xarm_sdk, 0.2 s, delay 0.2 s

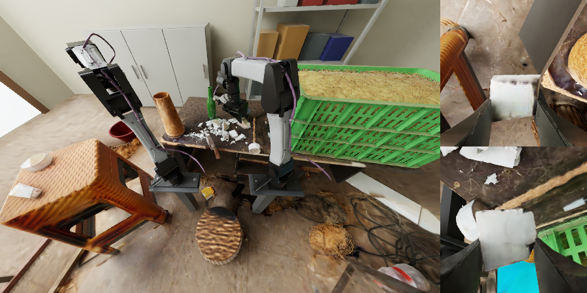R 289 -82 143, 0 -16 -99, 79 -61 10, 41. L 318 506 206, 40 4 -92, 31 -94 10, 35. Camera -248 -1 547, 65 5 -76, 4 -100 -3
right.set_servo_cartesian([288.8, -81.8, 142.7, 174.4, 7.5, 51.6])
right.set_gripper_position(399)
left.set_servo_cartesian([318.4, 505.6, 206.4, 173.8, -23.0, 20.7])
left.set_gripper_position(342)

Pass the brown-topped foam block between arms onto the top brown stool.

right.set_servo_cartesian([295.4, -66.4, 132.9, 176.2, 4.6, 17.4])
right.set_gripper_position(358)
left.set_servo_cartesian([192.5, 557.6, 228.7, 174.8, -21.6, 42.3])
left.set_gripper_position(301)
